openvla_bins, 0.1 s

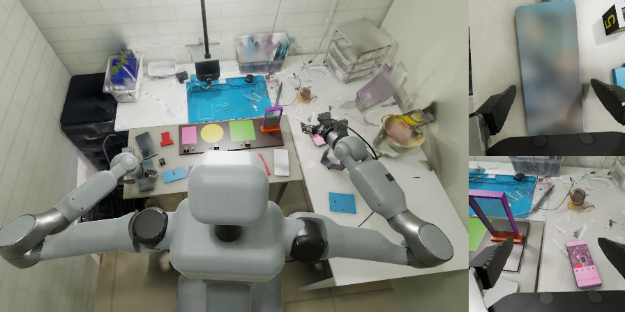R 340 -154 1179, -17 -43 89, 98 -20 9, 100. L -407 104 1242, -6 26 96, 98 -17 11, 88. Camera 1140, 1 -50 -87

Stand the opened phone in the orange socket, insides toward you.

128 128 128 128 128 128 253 128 128 128 128 128 128 214
